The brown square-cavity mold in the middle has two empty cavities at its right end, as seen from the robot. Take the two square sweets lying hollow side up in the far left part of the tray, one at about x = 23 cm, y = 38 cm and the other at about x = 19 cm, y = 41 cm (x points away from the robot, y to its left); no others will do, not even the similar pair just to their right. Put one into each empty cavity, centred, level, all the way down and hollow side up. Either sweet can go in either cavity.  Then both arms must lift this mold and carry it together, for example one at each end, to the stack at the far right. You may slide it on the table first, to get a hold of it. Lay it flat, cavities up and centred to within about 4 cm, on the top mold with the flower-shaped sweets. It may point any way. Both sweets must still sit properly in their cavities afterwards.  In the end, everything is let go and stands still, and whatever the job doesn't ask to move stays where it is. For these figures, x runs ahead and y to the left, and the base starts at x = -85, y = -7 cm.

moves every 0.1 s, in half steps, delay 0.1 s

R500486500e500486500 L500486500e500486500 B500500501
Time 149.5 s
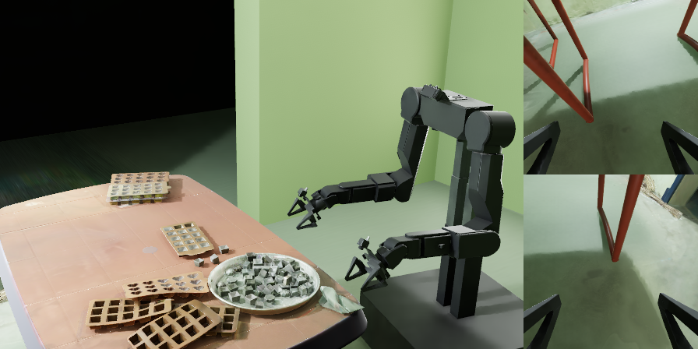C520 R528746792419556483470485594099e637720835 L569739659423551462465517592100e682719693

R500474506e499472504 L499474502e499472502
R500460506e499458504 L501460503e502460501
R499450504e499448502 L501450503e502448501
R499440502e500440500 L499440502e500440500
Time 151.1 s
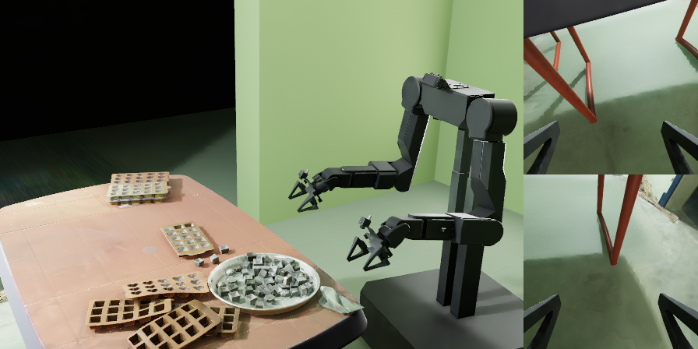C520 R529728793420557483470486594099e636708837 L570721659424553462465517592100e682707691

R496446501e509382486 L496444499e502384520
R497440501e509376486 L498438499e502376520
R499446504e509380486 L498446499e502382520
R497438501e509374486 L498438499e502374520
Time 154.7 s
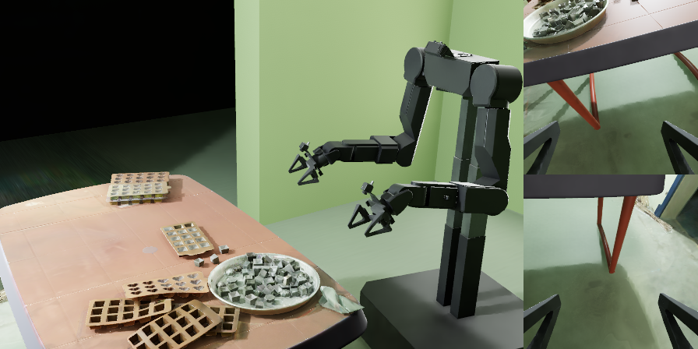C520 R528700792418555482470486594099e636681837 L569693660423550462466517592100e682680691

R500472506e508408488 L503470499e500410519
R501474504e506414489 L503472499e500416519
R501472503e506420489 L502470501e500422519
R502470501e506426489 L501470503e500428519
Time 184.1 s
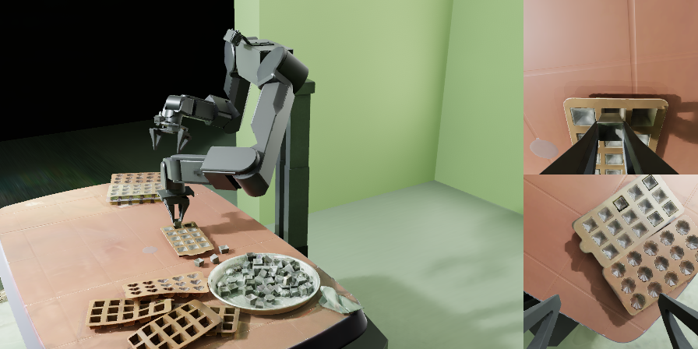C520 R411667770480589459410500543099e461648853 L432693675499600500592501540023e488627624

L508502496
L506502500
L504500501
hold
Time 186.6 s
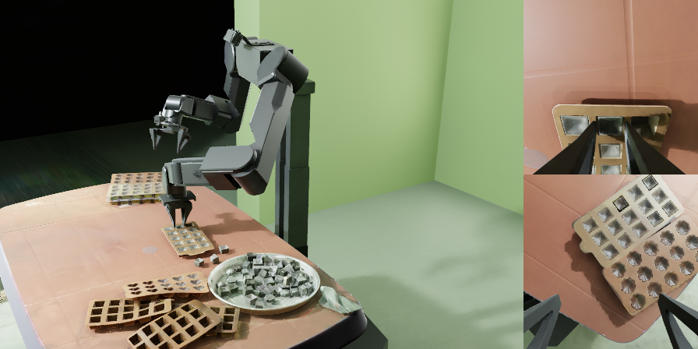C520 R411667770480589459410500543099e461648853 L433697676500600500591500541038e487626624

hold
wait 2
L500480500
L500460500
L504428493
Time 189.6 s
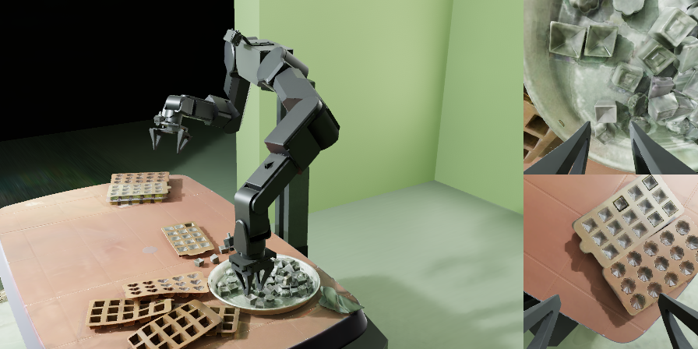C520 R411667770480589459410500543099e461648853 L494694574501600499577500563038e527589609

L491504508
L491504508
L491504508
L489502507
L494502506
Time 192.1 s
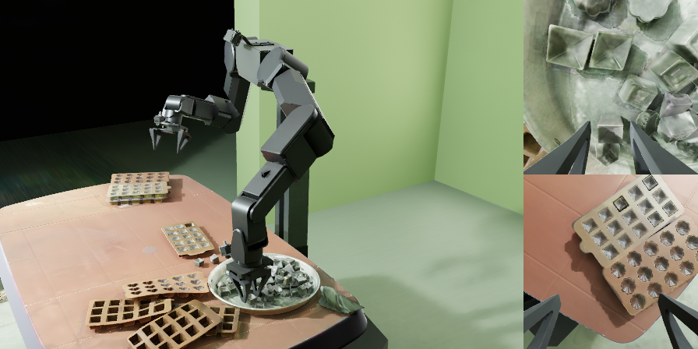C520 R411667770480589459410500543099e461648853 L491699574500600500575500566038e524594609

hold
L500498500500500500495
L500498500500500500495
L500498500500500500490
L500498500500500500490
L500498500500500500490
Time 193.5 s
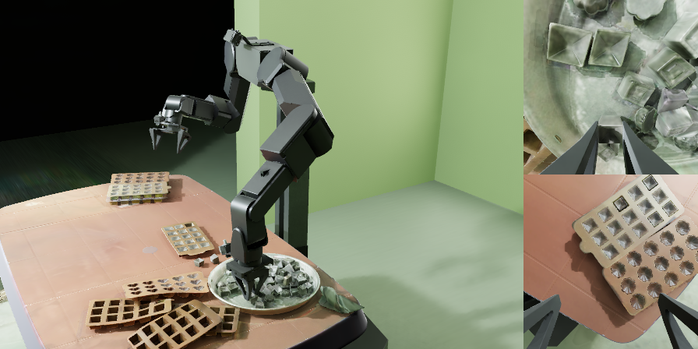C520 R411667770480589459410500543099e461648853 L491697573502600500575498566022e525592609

L494422500
L480402510
L452420553499508508500
L433448596500512506500
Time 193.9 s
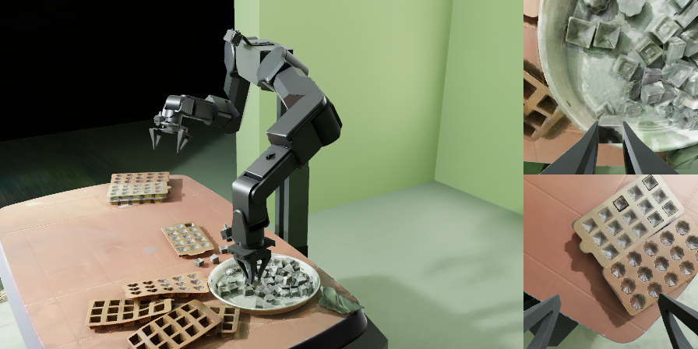C520 R411667770480589459410500543099e461648853 L491682575503600498573499569022e530585609

L426480631502520505500
L427496638505520504500
L438496637506518502500
L435496634505516504500
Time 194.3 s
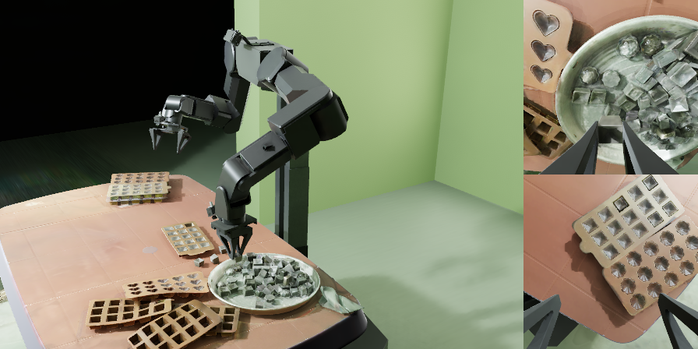C520 R411667770480589459410500543099e461648853 L479679597502600497578500563023e532583610

L434502644508518503500
L427506651507520504500
L428506653509520505500
L432502650508518503500e455572502
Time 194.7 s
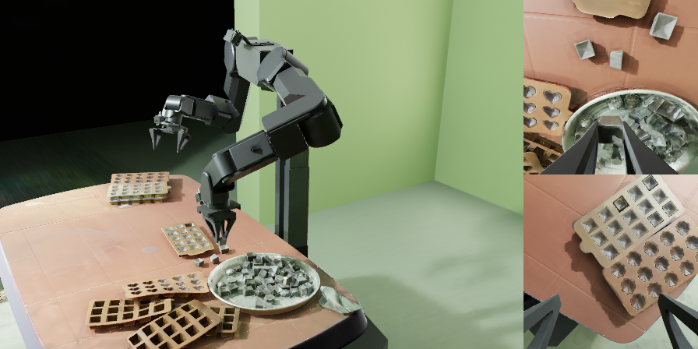C520 R411667770480589459410500543099e461648853 L468680622503600497582500557023e527590609

L430498647507518504500e446580505
L425498652510516508500
L430494647509516505500
L430494643507516504500
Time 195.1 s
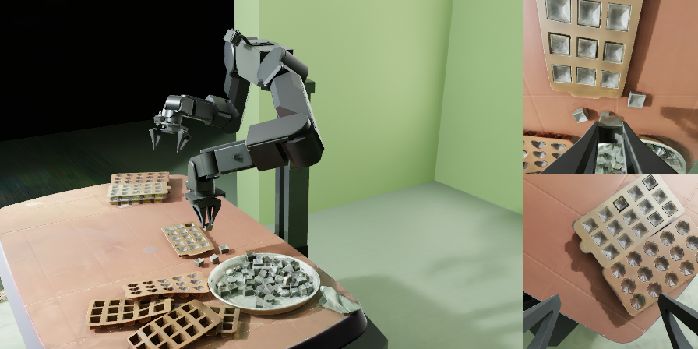C520 R411667770480589459410500543099e461648853 L456681646503600497586499551023e515604611

L432500644507516504500
L436506643509518505500
L447522617507514504500e404550535
L456536593505510504500e412534533
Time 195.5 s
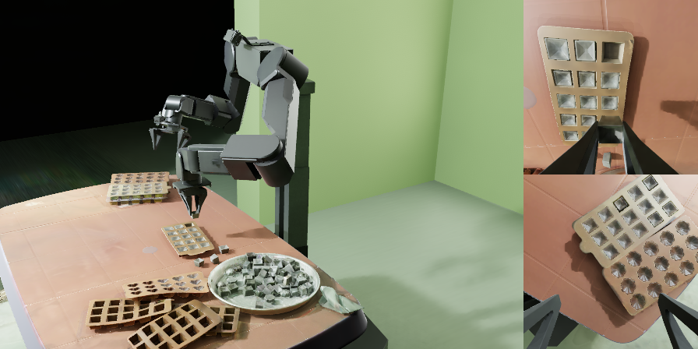C520 R411667770480589459410500543099e461648853 L444684671501600500590499544023e500617616

L475540548500508500500
L481540530
L488524511
L496510507e486498504
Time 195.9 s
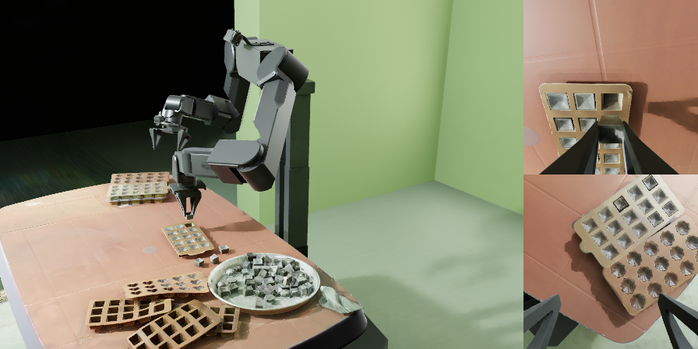C520 R411667770480589459410500543099e461648853 L441689677501600500591499541023e491621620

L497504509e487494502
L494498504
L489494502
L490496503
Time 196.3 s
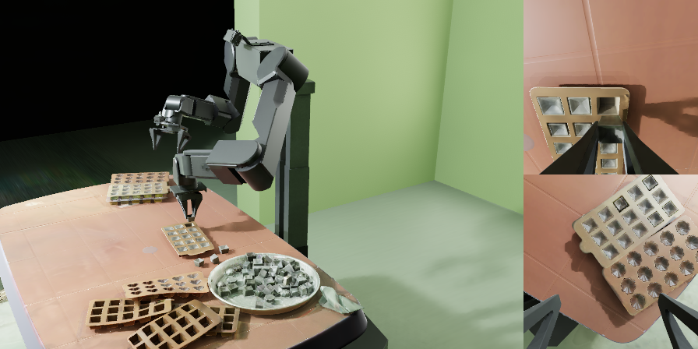C520 R411667770480589459410500543099e461648853 L442691678502600500591498541023e490621620

L490496503
L492498504
L494498504
L497498503
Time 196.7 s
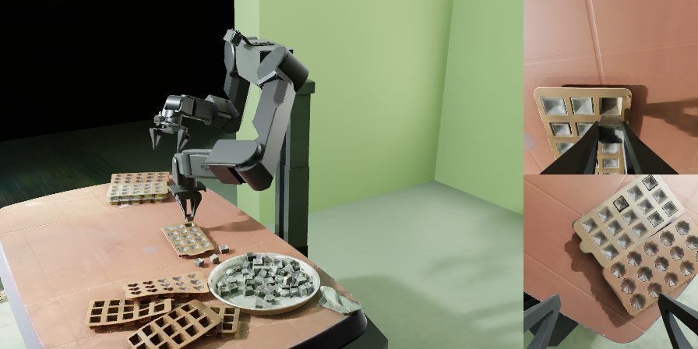C520 R411667770480589459410500543099e461648853 L441690678501600500591499540023e490621620

hold
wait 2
L497512508499498502500
L497526516
L501522515
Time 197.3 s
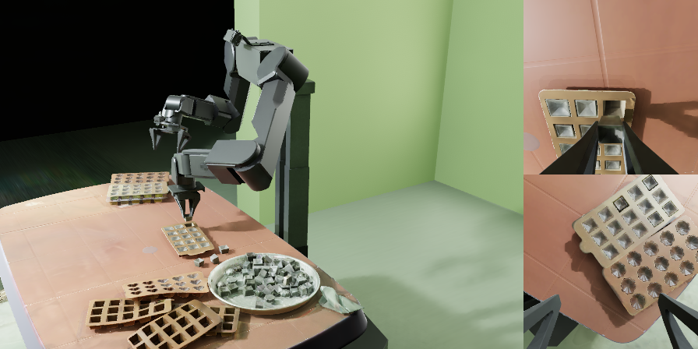C520 R411667770480589459410500543099e461648853 L439691679498600500591502542023e489622621

L511514510e492500504
L511508499e496494499
L508504496
L504500495
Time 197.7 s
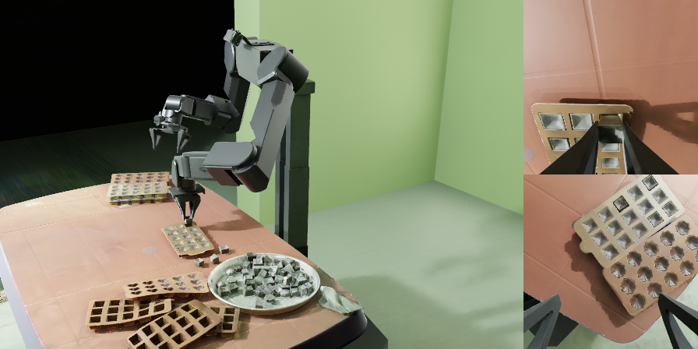C520 R411667770480589459410500543099e461648853 L440693681500600500591500541023e487623622

L504500495
L504500495
L503500497
L503500497
L503500497
L503500497
L503498497
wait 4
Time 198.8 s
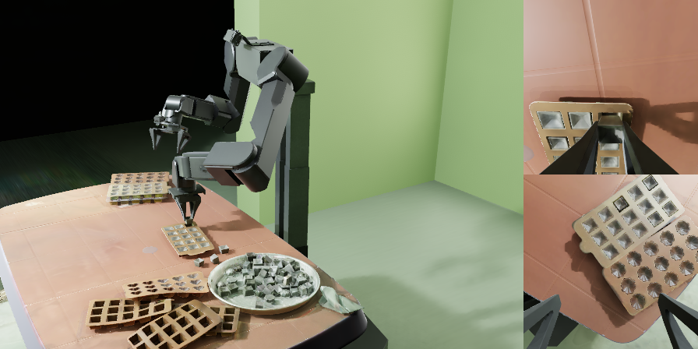C520 R411667770480589459410500543099e461648853 L440693680500600500591500541023e487622622

hold
L501506498
L503514497498502499500
L505518498
L503522499e489494502
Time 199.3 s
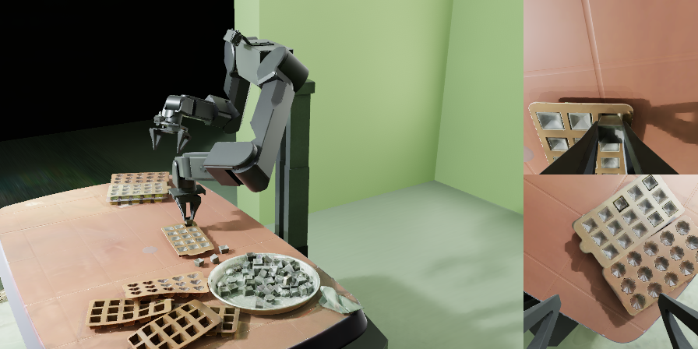C520 R411667770480589459410500543099e461648853 L440694680500600500591501541023e487622622

L500516500e487494502
L503510499
L501510498
L501510498
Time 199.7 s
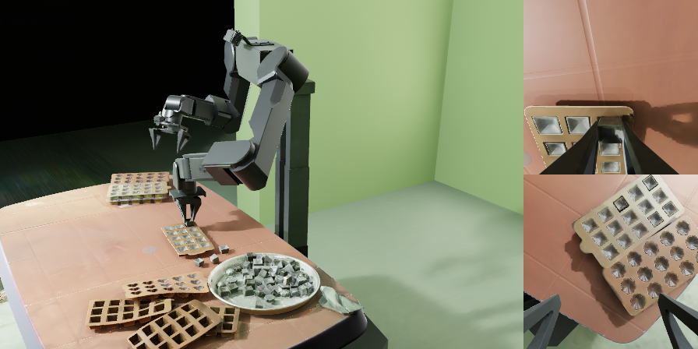C520 R411667770480589459410500543099e461648853 L441695680499600500592501540023e486621622

L501510498
L501510498
L501510498
L501510498
L501504496
L502500494
L502502494
L504502493
L503506492e493486496
L503508492e491484497
L504512493
L504514493
L504514493
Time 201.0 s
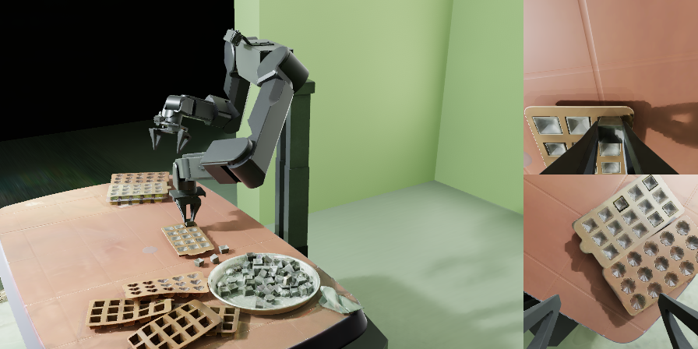C520 R411667770480589459410500543099e461648853 L440695680499600500592500540023e485619621

L503512492
L503512492
L503512492
L503512492
L503512492
L503512492
L503512492
L503492492
L503470492
L504484495
L497506501
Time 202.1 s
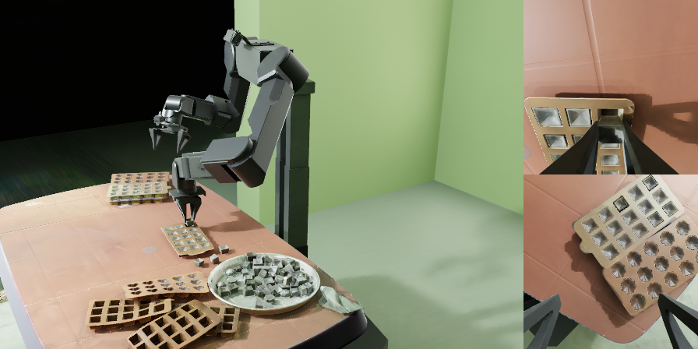C520 R411667770480589459410500543099e461648853 L441694678501600498591500541023e485618621

L499512508
L501508509e490498503
L503506510e490498503
L502502507
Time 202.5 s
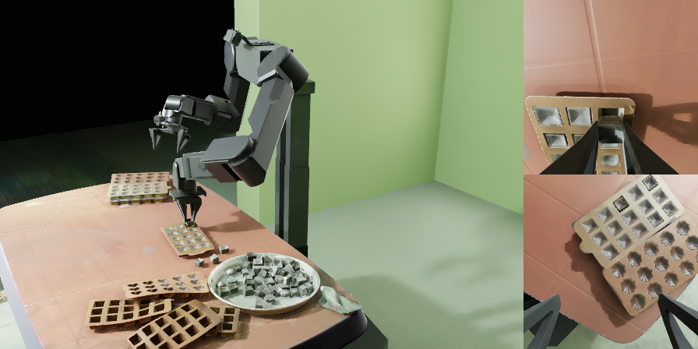C520 R411667770480589459410500543099e461648853 L442695678501600499591500541023e485618620

L493498508
L495498509
L496498507
L496498507
L496498507
L496500505
L499500504
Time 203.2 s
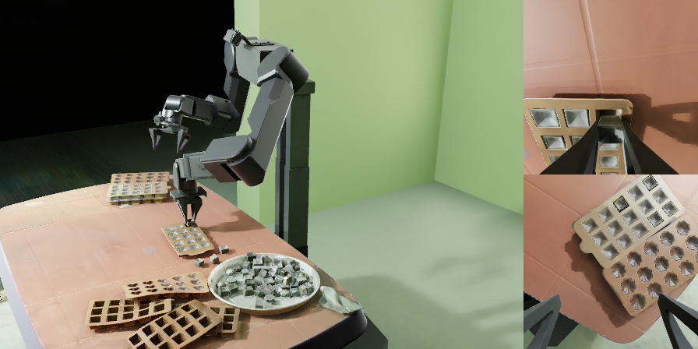C520 R411667770480589459410500543099e461648853 L441695679501600499592500540023e484618621

hold
hold
L498506499
L498512499502498501500
L498514499
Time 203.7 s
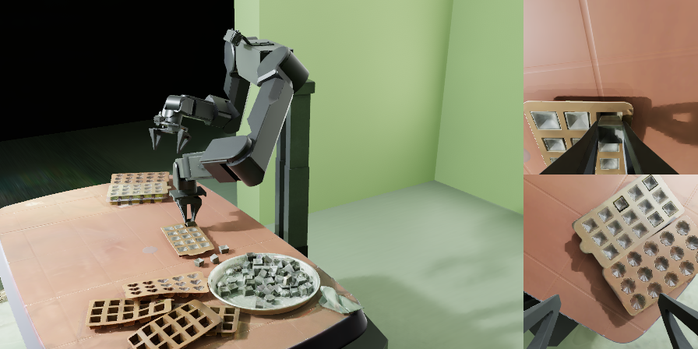C520 R411667770480589459410500543099e461648853 L441695680500600500591500541023e484618621

L501512496
L504510499
L506508500
L506506500
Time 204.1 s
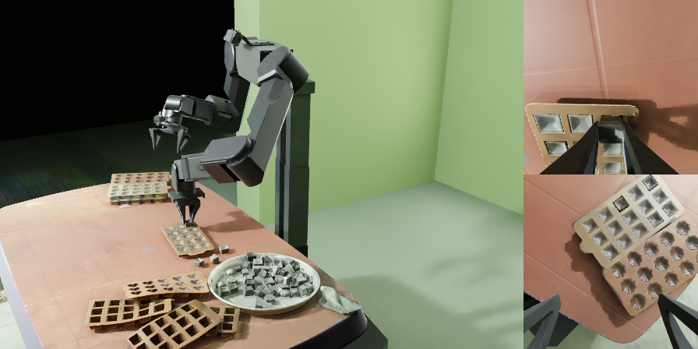C520 R411667770480589459410500543099e461648853 L440696679500600500591500541023e484618621

L506506500
L506506500
L506504500
L504502501
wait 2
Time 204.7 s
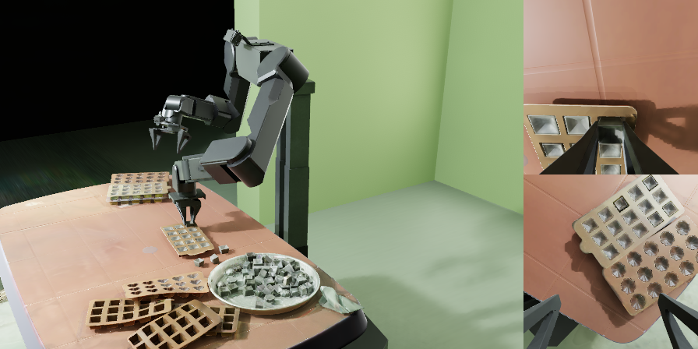C520 R411667770480589459410500543099e461648854 L441697679500600500591500541023e484618621

L500502500
L500504500
Re486480516 L500504500500500500517
Re486480516 L502502501500500500517
R503500503 L502502501500500500511
R500496494
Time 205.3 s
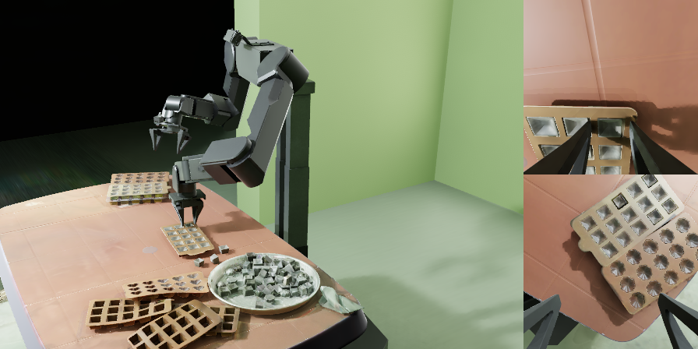C520 R411667771480590460410500543099e460646855 L440697679500600500591500541038e484619621

R499496496
R499496496
R505500480497502497500 L502478501
R508504465496506492500 L503456499
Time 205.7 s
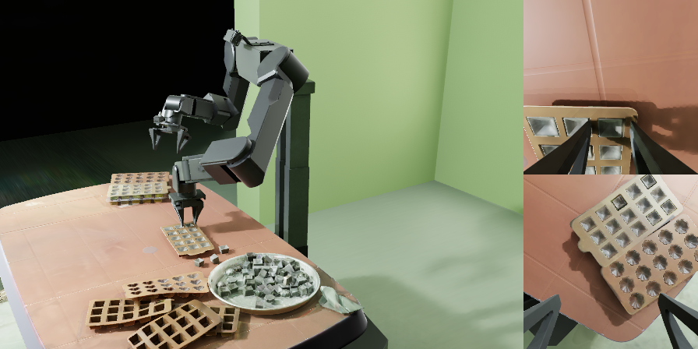C520 R411667770481589460410501544099e458647854 L441697679500600499591500542038e485618621

R511508438494508487492e460518463 L503438486507486498500
R512512428495508484492e447516457 L502426469513474500500
R514514416498506482488 L504446440515460499500e559442459
R515520401493514477492 L511466436520452496500e568448462
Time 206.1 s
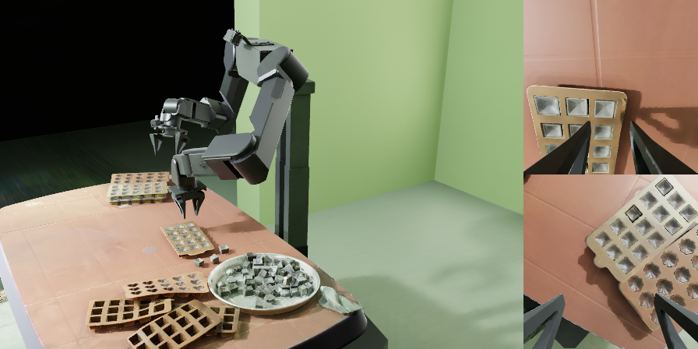C520 R413668757486590458415511551087e451652844 L443688677504599510582491556038e490613617

R520528386491516471488e460542400 L515480431516452495500
R513530393495516473492e448522412 L515486431519450494500
R510530398500512477487 L519492432520450492500
R512530392496516473491 L515496425517448493500
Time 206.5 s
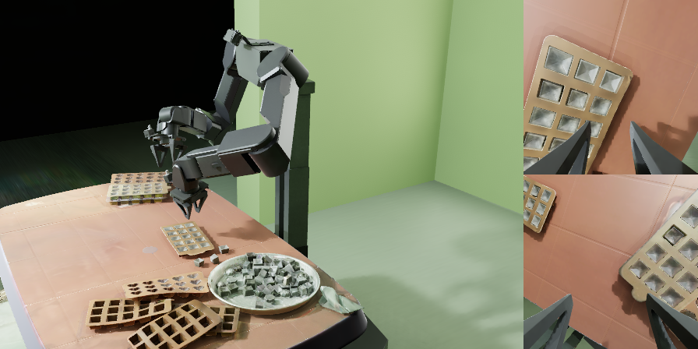C520 R416671735497588453425529559070e444659825 L446686668503596528559476577038e502607612

R520532386493516470487e478520397 L515494425517448493495
R513532394496516473492e474508409 L520494424518448491495
R512532396499514472488 L518492424518448491500
R518532392497514472492 L518492424518448491500
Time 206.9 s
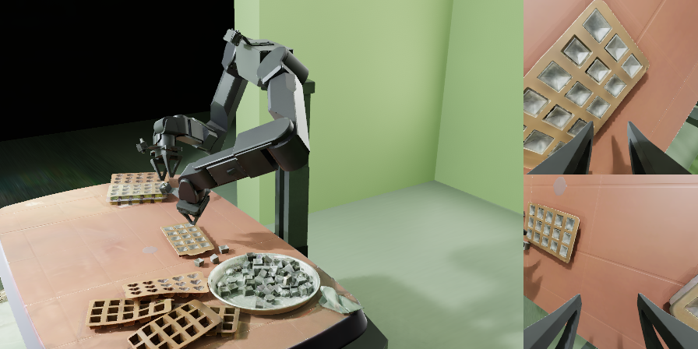C520 R419674712508584447440547565053e440663805 L449685659496590544528458587033e512602610

R521534389497516472487e495502403 L516492423518448491500
R517536394500516470491e488492411 L518494422516448491500
R507540405501512477488 L518498424515450493500
R512546409500514475493 L520500424515450493500
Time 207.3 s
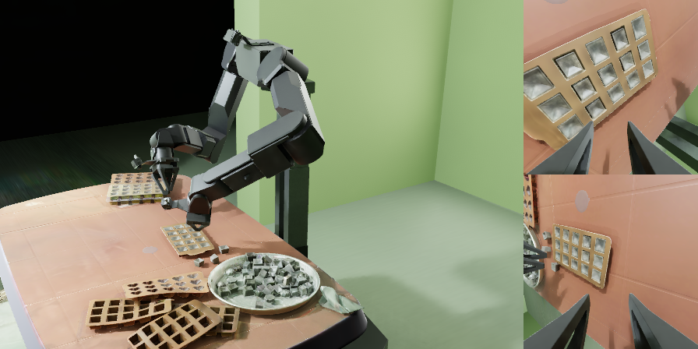C520 R423677689518579441456560567036e440663787 L452685649483582555494443582033e519598610

R509558436501514477494 L517508432513456492500
R503566459503512484500e498494474 L515514438511464493500
R501564485504508489500e487494500 L507520454508474496496e516510503
R493562508511500498500 L507524460503484499500e511516504
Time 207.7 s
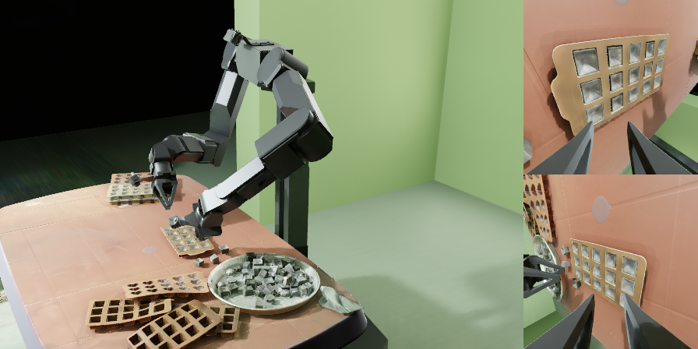C520 R427685676523574437467567566030e443663776 L455690640474577558471437572031e523598610

R489540513507502498500 L497510478502490501500
R492526512507504498500 L490500492
R494518511 L487490500
R495516509 L488490498
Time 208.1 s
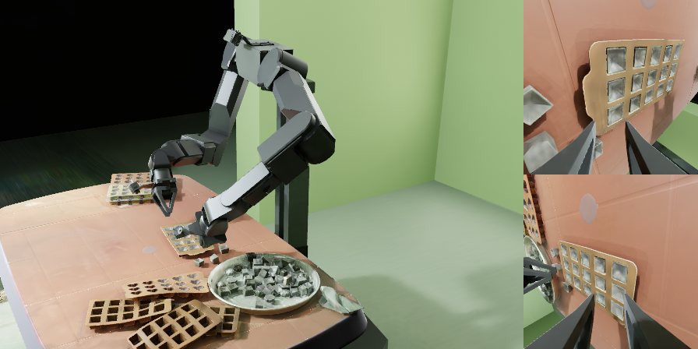C520 R426688677523575438468566568030e442663777 L456692638473577557468437571029e524599610

R495516509 L488490498
R495516509 L492492497
R495512509 L494494498
R497508508 L496498499
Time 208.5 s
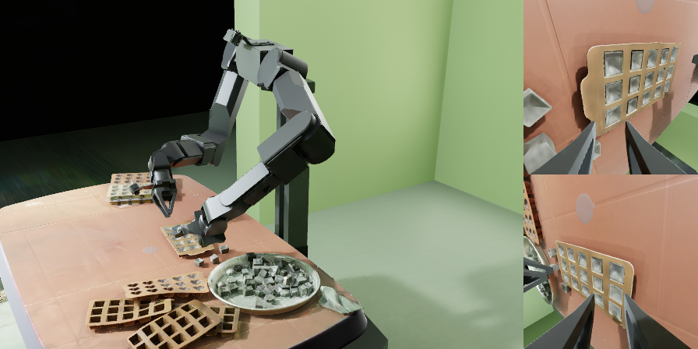C520 R426689677523575439468565569030e442663777 L456691637472577557468436570029e524599610

R498506506
hold
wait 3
R502518505500502500500 L499512497
R506534508500504500500 L497524497
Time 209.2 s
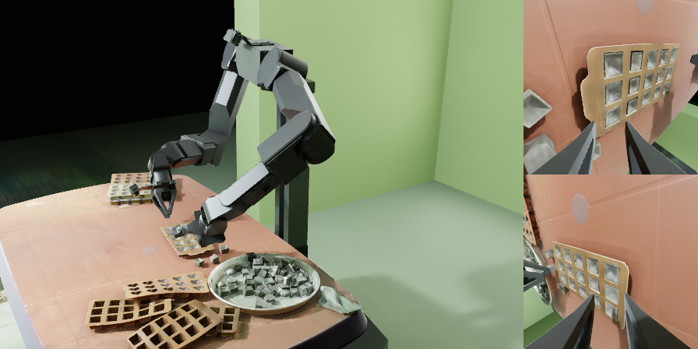C520 R425690678522576438468565569030e442663777 L455692637471577557468436570029e523600610

R509534511 L499524497
R508532507 L502524501
R501524496 L508530501
R501516496e490496505 L510526501
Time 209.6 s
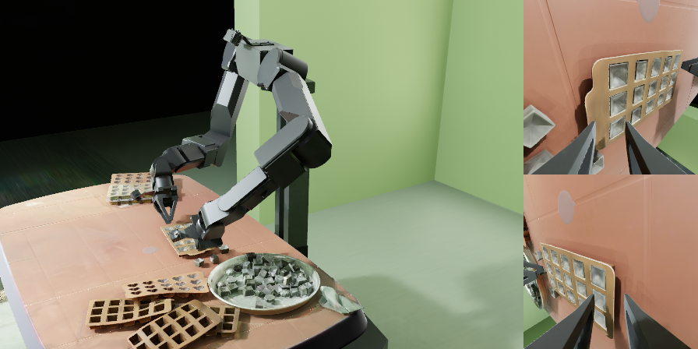C520 R425696679521576439468564570030e443664778 L453695637469576557469435569029e522603611

R508508490e488494498 L509520511
R508506488 L507514515
R506500483 L506512519
R509498480 L507508523
